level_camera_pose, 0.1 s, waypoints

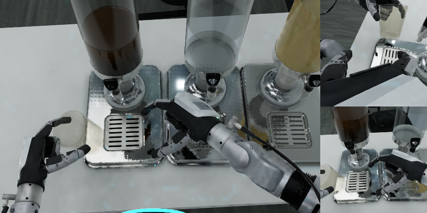R -36 694 298, -80 54 -24, -27 2 96, 89, tips 12 83 174, 11 193 177, -1 112 104, -22 117 102, -41 127 102. L -215 723 304, 84 1 54, -54 13 83, 82, tips 13 88 167, 18 191 177, 17 112 102, 38 117 96, 57 126 94. Camera 852, -2 89 46, 100 3 0
R491673325420554476473502596089t500500500i500500500m500500500r500500500l500500500 L446681326584501554446513583082t500500500i500500500m500500500r500500500l500500500

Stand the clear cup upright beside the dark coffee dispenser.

R491673325420555476473502596096 L430685331572527564432505573036
